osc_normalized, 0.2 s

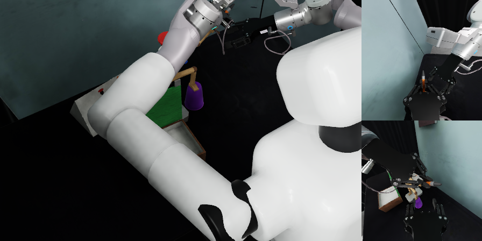R 568 -160 249, 47 76 -45, 84 -55 -6, 59. L 589 -146 320, 54 -63 -56, -84 -37 -39, 9. Camera -246 435 1118, 55 -29 -79, -46 -89 1

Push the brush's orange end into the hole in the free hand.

[0.000, 0.000, 0.000, 0.000, 0.000, 0.000, -0.62, 0.000, 0.015, -0.010, 0.000, 0.000, 0.000, 0.99]
